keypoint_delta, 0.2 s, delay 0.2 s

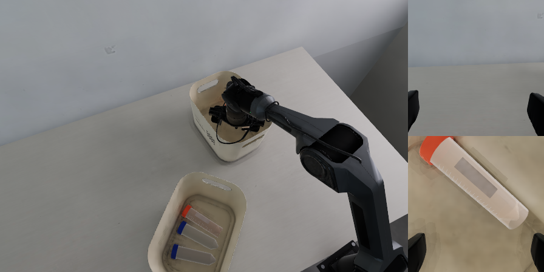R 104 701 452, 10 97 24, 96 -3 -28, 96. L -250 489 -98, -46 10 89, 89 10 45, 99. Camera 754, 0 86 50, 100 0 0

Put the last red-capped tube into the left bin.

R503526493503511480518489513 L500500500
